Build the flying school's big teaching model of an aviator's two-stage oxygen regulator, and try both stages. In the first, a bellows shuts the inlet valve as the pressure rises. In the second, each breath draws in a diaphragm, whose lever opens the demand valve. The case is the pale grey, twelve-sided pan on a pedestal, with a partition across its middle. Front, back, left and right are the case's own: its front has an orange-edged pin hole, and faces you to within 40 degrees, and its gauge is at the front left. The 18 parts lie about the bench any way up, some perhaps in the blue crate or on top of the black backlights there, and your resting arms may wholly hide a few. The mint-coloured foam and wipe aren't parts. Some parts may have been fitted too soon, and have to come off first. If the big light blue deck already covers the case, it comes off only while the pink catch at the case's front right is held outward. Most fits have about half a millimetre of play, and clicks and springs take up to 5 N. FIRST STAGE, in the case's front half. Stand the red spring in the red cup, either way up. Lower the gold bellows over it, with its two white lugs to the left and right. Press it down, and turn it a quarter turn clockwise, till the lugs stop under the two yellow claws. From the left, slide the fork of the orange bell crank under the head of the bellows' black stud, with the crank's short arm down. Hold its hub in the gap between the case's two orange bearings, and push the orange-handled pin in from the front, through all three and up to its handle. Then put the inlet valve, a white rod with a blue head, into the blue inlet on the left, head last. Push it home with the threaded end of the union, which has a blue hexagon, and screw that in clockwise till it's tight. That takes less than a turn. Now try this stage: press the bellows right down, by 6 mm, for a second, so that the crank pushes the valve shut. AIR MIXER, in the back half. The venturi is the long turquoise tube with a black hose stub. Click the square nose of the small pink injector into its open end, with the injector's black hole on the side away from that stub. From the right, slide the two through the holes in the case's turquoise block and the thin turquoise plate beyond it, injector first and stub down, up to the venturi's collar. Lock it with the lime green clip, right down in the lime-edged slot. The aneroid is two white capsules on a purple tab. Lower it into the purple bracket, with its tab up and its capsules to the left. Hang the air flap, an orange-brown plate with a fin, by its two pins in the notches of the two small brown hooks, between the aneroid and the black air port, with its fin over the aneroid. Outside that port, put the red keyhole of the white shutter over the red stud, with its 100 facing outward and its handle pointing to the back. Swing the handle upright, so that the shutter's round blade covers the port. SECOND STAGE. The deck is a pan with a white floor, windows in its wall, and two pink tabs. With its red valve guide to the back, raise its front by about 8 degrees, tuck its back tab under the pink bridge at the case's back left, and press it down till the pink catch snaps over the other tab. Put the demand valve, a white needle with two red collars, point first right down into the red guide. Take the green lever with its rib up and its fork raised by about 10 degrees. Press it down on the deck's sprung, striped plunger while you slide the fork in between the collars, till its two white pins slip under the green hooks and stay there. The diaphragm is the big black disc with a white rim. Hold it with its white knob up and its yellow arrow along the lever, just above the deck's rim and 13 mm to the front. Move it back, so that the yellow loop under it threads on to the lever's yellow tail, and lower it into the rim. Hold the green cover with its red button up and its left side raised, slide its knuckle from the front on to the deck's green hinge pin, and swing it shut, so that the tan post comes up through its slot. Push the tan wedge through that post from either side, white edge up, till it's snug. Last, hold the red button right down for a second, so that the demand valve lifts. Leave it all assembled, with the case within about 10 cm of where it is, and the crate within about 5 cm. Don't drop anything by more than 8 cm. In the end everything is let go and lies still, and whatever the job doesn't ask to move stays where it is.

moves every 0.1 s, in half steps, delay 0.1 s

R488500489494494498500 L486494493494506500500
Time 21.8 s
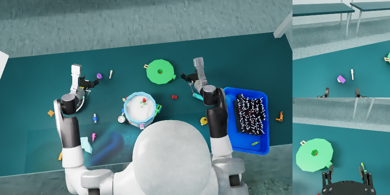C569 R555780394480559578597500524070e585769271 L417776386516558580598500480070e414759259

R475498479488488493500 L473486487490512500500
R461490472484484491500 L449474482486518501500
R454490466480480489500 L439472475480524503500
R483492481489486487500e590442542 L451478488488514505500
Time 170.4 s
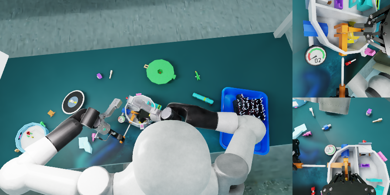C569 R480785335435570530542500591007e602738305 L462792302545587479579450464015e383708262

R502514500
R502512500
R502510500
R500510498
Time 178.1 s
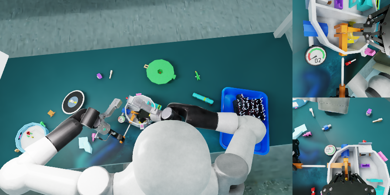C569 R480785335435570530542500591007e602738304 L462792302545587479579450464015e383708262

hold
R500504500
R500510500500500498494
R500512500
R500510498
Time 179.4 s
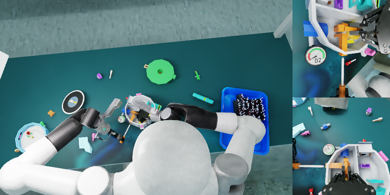C569 R480787336435570530542500591007e601738304 L462792302545587479579450464015e383708262

R500520496
R502518494
R502512494
R500500500500500500494
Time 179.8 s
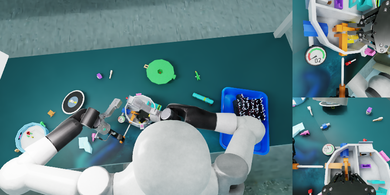C569 R480788336435570530542499591007e601739304 L462792302545587479579450464015e383708262

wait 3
R502504496
R504508494
R508508492
R512508491498500498494
R500500500500500500494
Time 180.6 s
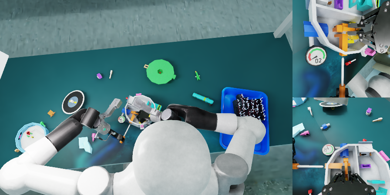C569 R480788336435569531542499591007e602739304 L462792302545587479579450464015e383708262

R500500500
hold
hold
R502500498498500498493
R502502498
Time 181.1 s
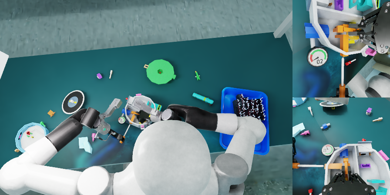C569 R480788336435569531542499591007e602739304 L462792302545587479579450464015e383708262

R500494498
R500486498
R502480498
R500478500
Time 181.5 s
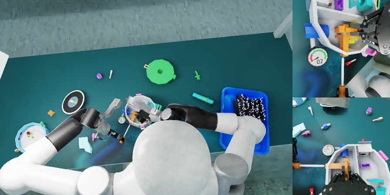C569 R480787335435570530542500591007e602738304 L462792302545587479579450464015e383708262

R500484504
R498492502
hold
hold
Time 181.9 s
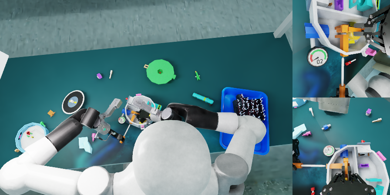C569 R481785335435570530542500591007e602738304 L462792302545587479579450464015e383708262

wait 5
R500504498498496500493
R502510496
R506514500500496498493
R504512500
R504508504
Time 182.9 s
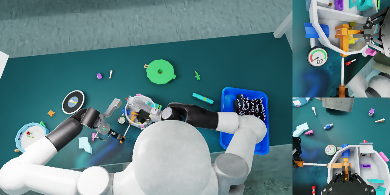C569 R480785335434570527539500592007e602737304 L462792302545587479579450464015e383708262

R504508502
R504510500
R504510500
R502510500
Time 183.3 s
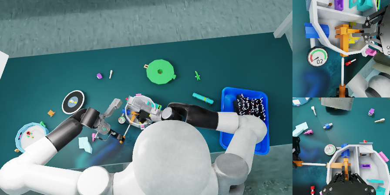C569 R480786335434570528539500592007e602737305 L462792302545587479579450464015e383708262

R502512500
R502512500
R502516498
R502518498
